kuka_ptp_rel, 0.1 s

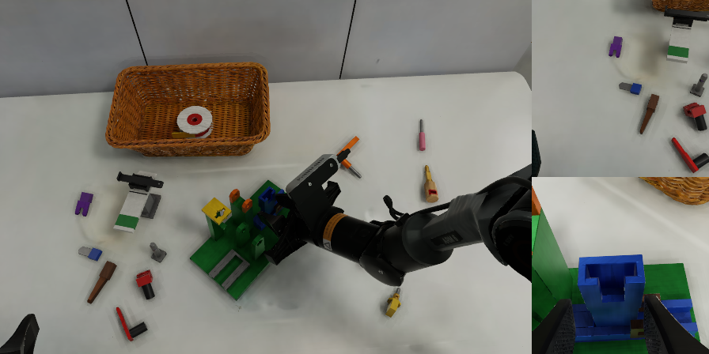R joints 39 111 -31 -10 -44 3, 315 -25 59, 60 60 -52, 70 -71 -1, 37. L joints -4 1 -26 4 64 -4, 110 302 236, 83 -1 -55, -2 -100 -2, 100. Camera -1 15 684, 52 -4 -85, -9 -100 0

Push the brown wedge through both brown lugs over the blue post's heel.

R: PTP_REL {A1 -0.19, A2 -1.43, A3 0.98, A4 0.12, A5 0.78, A6 0.05}
R: GRIP(36.2)
L: PTP_REL {A1 -1.52, A2 6.12, A3 -0.23, A4 1.10, A5 -1.84, A6 -2.83}
L: GRIP(84.6)
